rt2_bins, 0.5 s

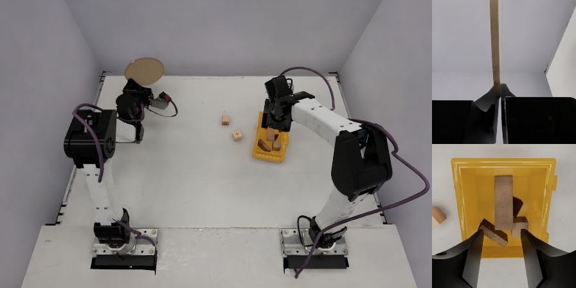R 388 -199 104, 47 -10 -88, -18 -98 1, 48. L 562 340 159, 100 -1 -2, -2 0 -100, 5. Camera -115 15 870, 49 0 -87, 0 -100 0

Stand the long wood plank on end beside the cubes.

0 129 126 111 128 131 126 123 128 128 128 128 128 128 255
